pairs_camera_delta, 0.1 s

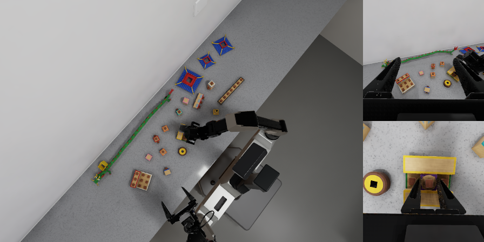R 28 71 1269, -51 2 86, 27 -95 18, 30. L -34 314 884, -58 -78 25, 81 -56 14, 99. Camera 1303, 0 -17 -99

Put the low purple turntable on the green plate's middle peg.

R: position x=+9 y=+4 z=+14 rotation rx=+0.5 ry=+2.4 rz=-1.0 grip=-30
